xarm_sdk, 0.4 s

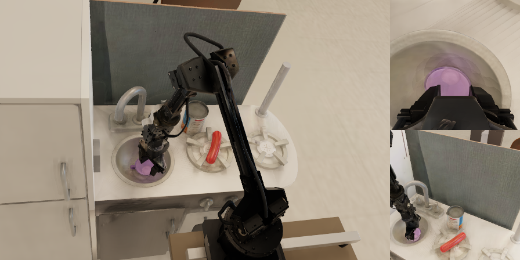R 272 131 -5, 3 3 -100, -83 -56 -4, 40. Camera -196 252 768, 58 -26 -77, -17 -97 20
arm.set_servo_cartesian([271.7, 130.7, -4.8, -177.5, 0.4, -55.8])
arm.set_gripper_position(605)

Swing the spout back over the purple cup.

arm.set_servo_cartesian([277.5, 129.8, 3.9, -181.0, 0.2, -55.9])
arm.set_gripper_position(11)
